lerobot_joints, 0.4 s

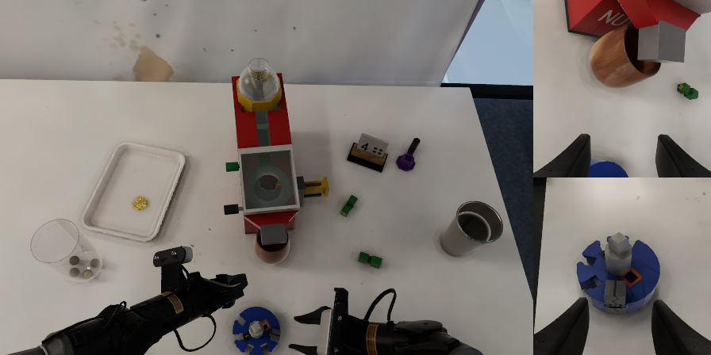R joints 17 74 -6 -77 -46 31, 121 -85 83, 16 81 -57, 98 -19 0, 41. L joints -56 73 -25 -32 -6 -30, 200 42 123, 49 -59 -64, -6 -76 65, 45. Camera -5 -18 854, 50 0 -86, 2 -100 1
{"right_j1.pos": 17.5, "right_j2.pos": 74.0, "right_j3.pos": -6.2, "right_j4.pos": -77.5, "right_j5.pos": -45.9, "right_j6.pos": 31.3, "right_grip.pos": 41, "left_j1.pos": -56.1, "left_j2.pos": 72.8, "left_j3.pos": -25.0, "left_j4.pos": -32.1, "left_j5.pos": -5.6, "left_j6.pos": -29.5, "left_grip.pos": 45}

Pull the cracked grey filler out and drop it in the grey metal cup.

{"right_j1.pos": 17.4, "right_j2.pos": 74.2, "right_j3.pos": -6.2, "right_j4.pos": -78.5, "right_j5.pos": -46.0, "right_j6.pos": 31.7, "right_grip.pos": 42, "left_j1.pos": -71.9, "left_j2.pos": 73.4, "left_j3.pos": -15.6, "left_j4.pos": -38.2, "left_j5.pos": -23.7, "left_j6.pos": -0.1, "left_grip.pos": 46}
